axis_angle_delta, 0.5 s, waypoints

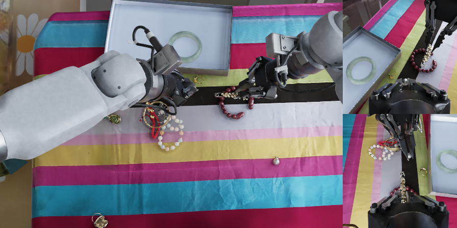R 581 -152 67, 0 49 -87, 100 0 0, 11. L 601 -56 67, 27 -51 -82, -89 -47 0, 12. Camera 170 13 1119, 33 -1 -94, -4 -100 0

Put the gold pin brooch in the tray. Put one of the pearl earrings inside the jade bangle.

right position: 0.1 0.0 0.0; gripper: 0.0
left position: 10.4 0.9 -0.3; rotation: 0.00 0.00 1.00 23.8; gripper: 0.0
